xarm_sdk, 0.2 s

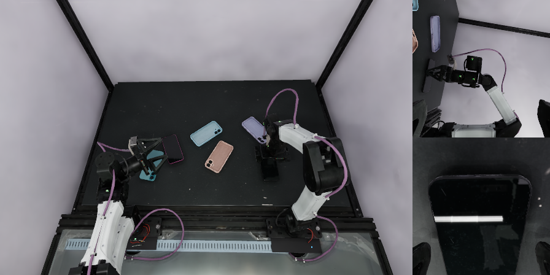R 278 -247 25, -3 -1 -100, 2 -100 1, 93. L 221 184 233, 57 -82 -4, 15 5 99, 93. Camera -156 -1 940, 52 3 -86, 1 -100 -3
right.set_servo_cartesian([278.0, -247.4, 24.8, 179.6, 1.6, 1.3])
right.set_gripper_position(847)
left.set_servo_cartesian([220.5, 184.0, 232.6, 92.3, 8.6, 35.4])
left.set_gripper_position(844)

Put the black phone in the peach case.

right.set_servo_cartesian([281.6, -245.7, 17.6, 181.1, 1.2, 1.8])
right.set_gripper_position(850)
left.set_gripper_position(850)
